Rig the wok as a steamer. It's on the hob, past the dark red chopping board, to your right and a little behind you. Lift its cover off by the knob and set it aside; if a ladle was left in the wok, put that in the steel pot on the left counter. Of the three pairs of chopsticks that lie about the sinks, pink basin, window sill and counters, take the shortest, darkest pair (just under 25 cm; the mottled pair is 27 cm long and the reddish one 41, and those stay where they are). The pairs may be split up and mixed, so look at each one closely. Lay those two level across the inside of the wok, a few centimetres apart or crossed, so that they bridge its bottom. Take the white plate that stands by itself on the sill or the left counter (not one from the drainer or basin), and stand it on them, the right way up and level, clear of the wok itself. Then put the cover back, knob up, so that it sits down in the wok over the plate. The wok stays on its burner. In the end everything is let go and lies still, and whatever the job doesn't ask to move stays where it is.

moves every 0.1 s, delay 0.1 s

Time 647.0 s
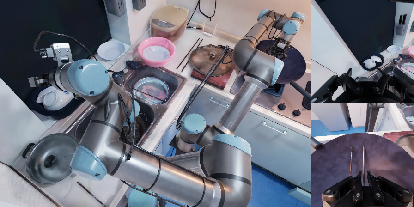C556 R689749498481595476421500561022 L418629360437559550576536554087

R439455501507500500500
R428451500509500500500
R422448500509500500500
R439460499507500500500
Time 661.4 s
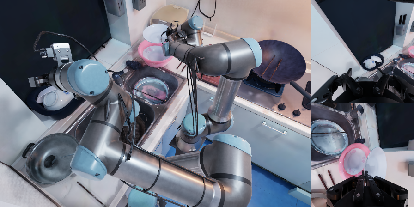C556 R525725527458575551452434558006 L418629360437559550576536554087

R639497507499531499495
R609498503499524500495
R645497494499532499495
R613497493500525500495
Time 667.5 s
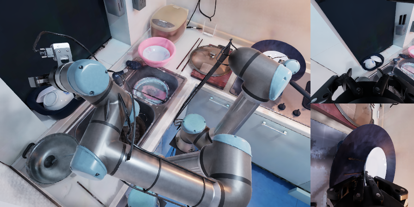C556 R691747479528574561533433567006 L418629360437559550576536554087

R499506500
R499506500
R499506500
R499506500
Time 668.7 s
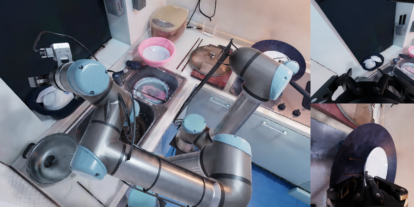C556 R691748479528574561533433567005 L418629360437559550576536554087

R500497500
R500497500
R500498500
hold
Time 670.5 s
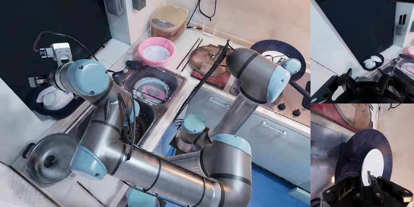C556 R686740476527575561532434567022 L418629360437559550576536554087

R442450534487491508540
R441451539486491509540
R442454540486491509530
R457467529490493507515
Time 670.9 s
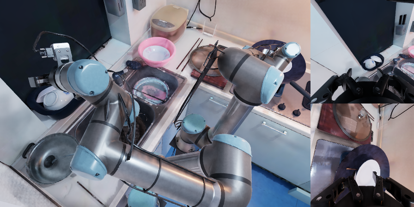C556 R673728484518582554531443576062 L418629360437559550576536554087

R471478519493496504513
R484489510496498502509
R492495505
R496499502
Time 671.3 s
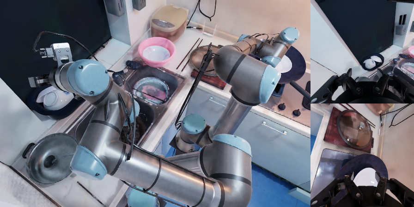C556 R666722489513586550530449580075 L418629360437559550576536554087

R498500501
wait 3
R493505509498499501500
R476516531493495504500
R450532560485490506500
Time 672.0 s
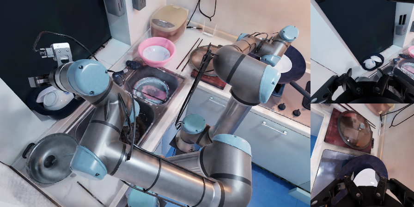C556 R665722490513586549530450581075 L418629360437559550576536554087

R417549588476485508500
R426543576479487506500
R402550585473484505500
R424538561480488503500
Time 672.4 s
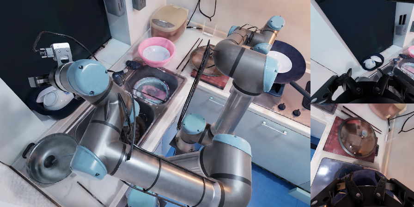C556 R648732509503594534523466591075 L418629360437559550576536554087

R403544566475485502500
R389546565473483500500
R408537551478486499500
R407535545479485498500
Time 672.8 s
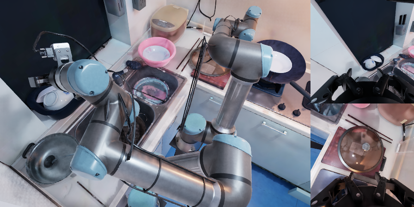C556 R624742525498599515512486598075 L418629360437559550576536554087

R425528532483488498500
R446520522488491498500
R466514513492495499500
R481509506496497499500
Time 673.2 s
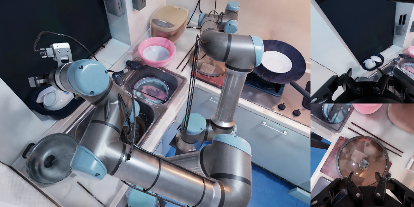C556 R608748532499600502502498600075 L418629360437559550576536554087

R491506503
R496504501
R498503500
R499503500
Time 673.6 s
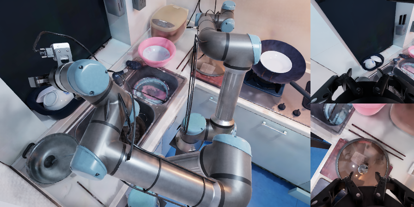C556 R606748533500600501501499600075 L418629360437559550576536554087

R500503500
R500503500
R500503500
R500503500
R500503500
R500502500
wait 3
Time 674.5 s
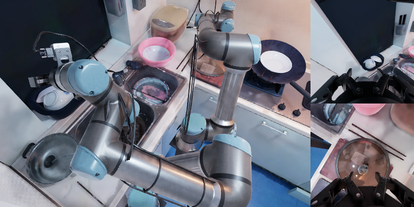C556 R606749533500600500501500600075 L418629360437559550576536554087

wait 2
R499506499
R498512499
R497518498
R497522497
R496524497
R496524497
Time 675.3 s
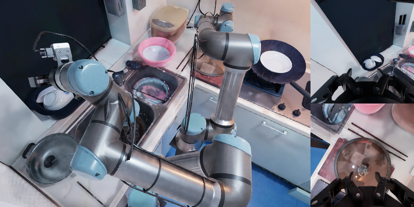C556 R605753533500600500501500600075 L418629360437559550576536554087

R497523498
R498523498
R499519499
R500517499
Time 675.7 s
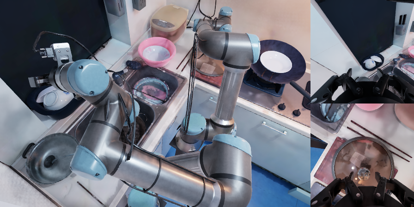C556 R604758532500600500501500600075 L418629360437559550576536554087

R500512499
R500509499
R500506499499500500460
R500504499499500500460
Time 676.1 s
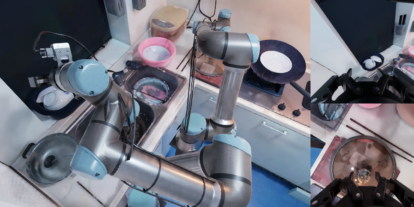C556 R604761532500600500501500600075 L418629360437559550576536554087

R500503499499500500460
hold
R500500500500500500460
R500500500500500500460
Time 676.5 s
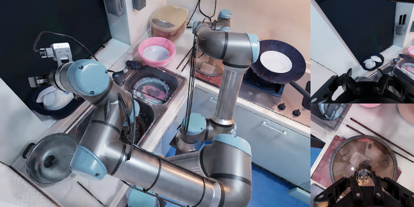C556 R604762532500600499501501600048 L418629360437559550576536554087

R500500500500500500460
R500500500500500500460
R500500500500500500460
hold
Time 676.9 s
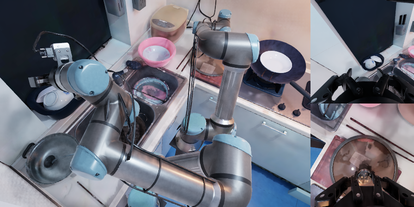C556 R604762532500600499501501600048 L418629360437559550576536554087

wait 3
R500495500
R500490500
R500477500
R500465500
R502446502
R503432503
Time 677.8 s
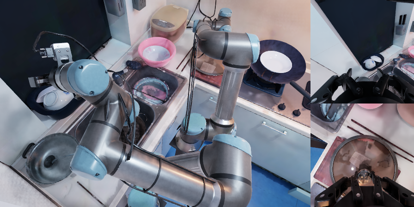C556 R604757532500600499501501600048 L418629360437559550576536554087

R508419502
R513410501
R512427500
R524430493
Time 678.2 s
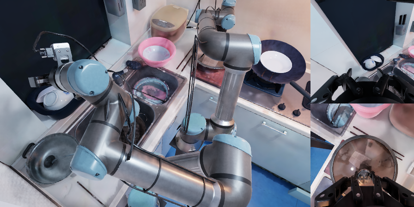C556 R606739533500600499501501600048 L418629360437559550576536554087

R536433487
R546439481
R552443478
R542458482
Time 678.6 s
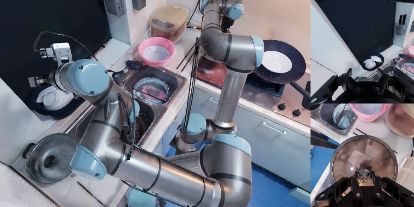C556 R615724530500600499501501600048 L418629360437559550576536554087

R529471487
R517482492
R509489496
R504493498
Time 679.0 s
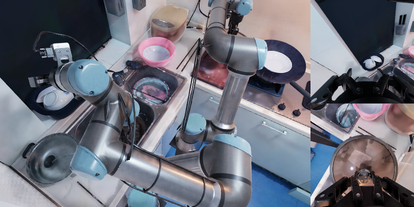C556 R621718527500600499501501600048 L418629360437559550576536554087

R502495499
R500497500
R500498500
R500498501
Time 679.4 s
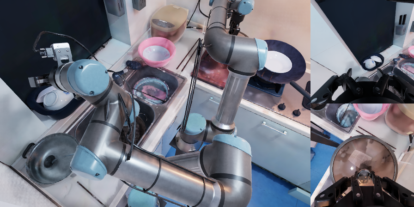C556 R622717526500600499501501600048 L418629360437559550576536554087

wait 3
R514498497501500500490
R552494486502500501490
R603489468504500501490
R596491470503500501490
R631489448504500500490
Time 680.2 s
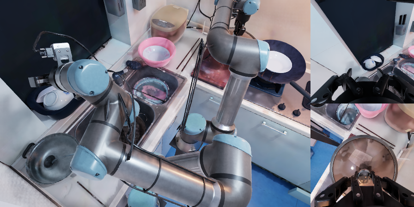C556 R637715522500600502501498600048 L418629360437559550576536554087

R601492457
R624490438504500500490
R593493450
R603492438503500500490
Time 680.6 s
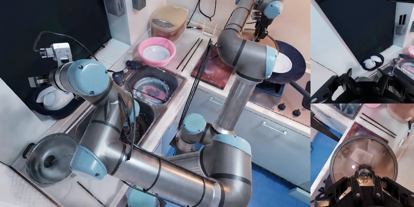C556 R665712511500600505501495600048 L418629360437559550576536554087

R588494442
R565496455
R542498470
R522500483
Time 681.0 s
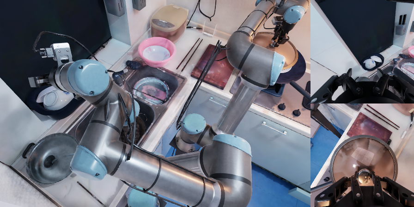C556 R684710498500600507501493600048 L418629360437559550576536554087

R511502492
R505503497
R502503499
R500503500
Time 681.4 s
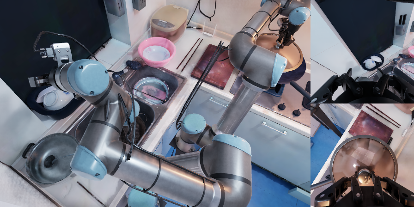C556 R687710496500600507501493600048 L418629360437559550576536554087

R500503500
R500503500
R511522500
R530558499
R540576497
R534568497
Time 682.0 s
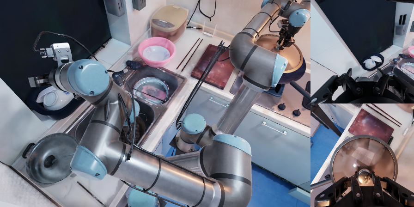C556 R691717496500600507501493600048 L418629360437559550576536554087

R524549497
R513529498
R506515499
R502508499
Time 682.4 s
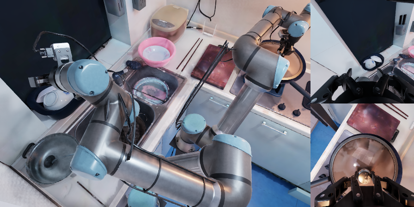C556 R697728496500600507501493600048 L418629360437559550576536554087

R501505500
R500503500
hold
hold
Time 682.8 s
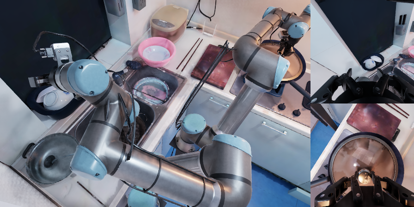C556 R697729496500600507501493600048 L418629360437559550576536554087

R499502500
R499502500500500499490
R498503500
R498503500
hold
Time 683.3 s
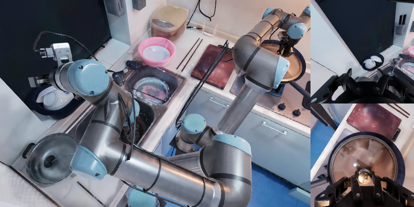C556 R697730495500600507501493600048 L418629360437559550576536554087

R499500501
R499500500
R499500501
R499501500
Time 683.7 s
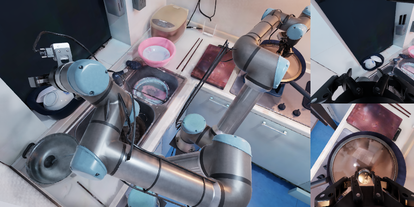C556 R697731495500600507501493600048 L418629360437559550576536554087

R499501500
R500501500
R500500500
R500500501
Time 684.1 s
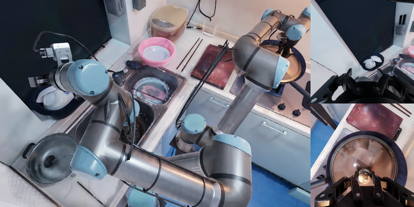C556 R697732495500600507501493600048 L418629360437559550576536554087

R500501500
R500501500
R499502500
R499502500
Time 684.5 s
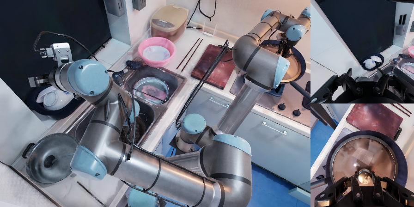C556 R697733496500600507501493600048 L418629360437559550576536554087

R500500500
hold
R499499500
hold
R499499500500500500527
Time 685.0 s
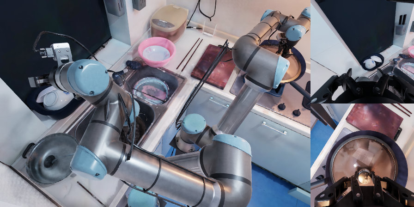C556 R697733496500600507501493600048 L418629360437559550576536554087

R499498500500500500527
R499498500500500500527
R499498500500500500527
R499494499500500500527
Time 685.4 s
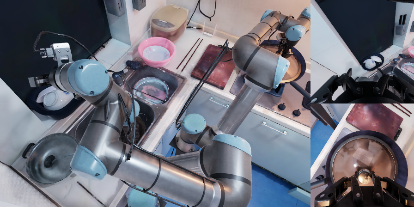C556 R697733496500600507501493600062 L418629360437559550576536554087

R499490499500500500512
R498480498
R498471497
R492460494
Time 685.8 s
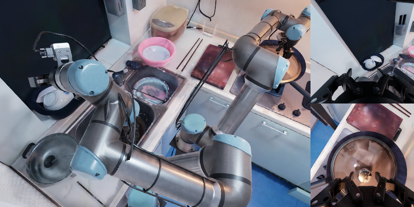C556 R696730495500600507501493600075 L418629360437559550576536554087

R486451491
R478442488
R472437485
R470438485
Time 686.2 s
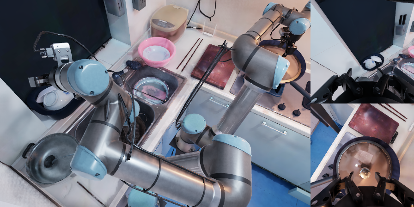C556 R693718493500600507501493600075 L418629360437559550576536554087

R470440484
R477456488
R485470492
R491483496
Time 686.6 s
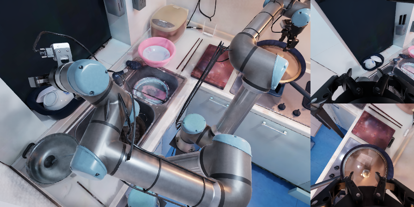C556 R686706489500600507501493600075 L418629360437559550576536554087

R495491498
R498495499
R499497500
R499498500
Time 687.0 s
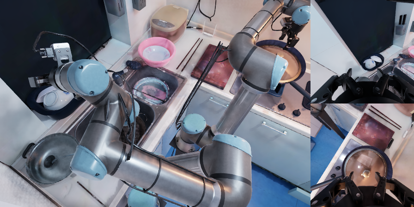C556 R686704489500600507501493600075 L418629360437559550576536554087

R499498500
R499498500
hold
hold
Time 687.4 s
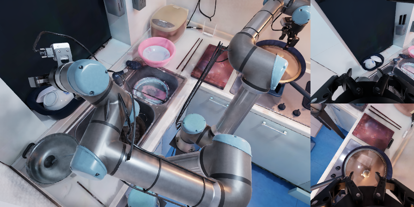C556 R685704489500600507501493600075 L418629360437559550576536554087

hold
hold
hold
hold
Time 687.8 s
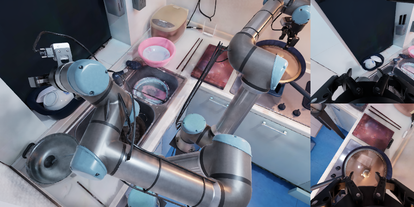C556 R685703489500600507501493600075 L418629360437559550576536554087

hold
hold
hold
hold
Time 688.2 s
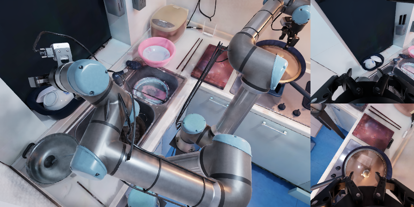C556 R685703489501600507501493600075 L418629360437559550576536554087

done
